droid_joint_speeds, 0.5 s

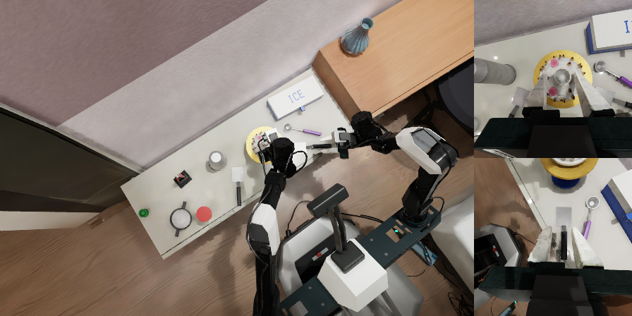R joints 5 82 -36 -24 35 -43, 350 -210 114, 42 64 -64, 84 -55 0, 35. L joints -53 125 -126 20 43 -5, 483 -31 153, 66 -13 -74, -24 -97 -4, 44. Camera 350 197 1418, 12 -8 -99, -59 -81 0

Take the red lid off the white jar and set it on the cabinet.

[0.00, 0.00, 0.00, 0.00, 0.00, 0.00, 0.65, 0.06, -0.42, 0.75, -0.41, -0.04, 0.01, 0.51]
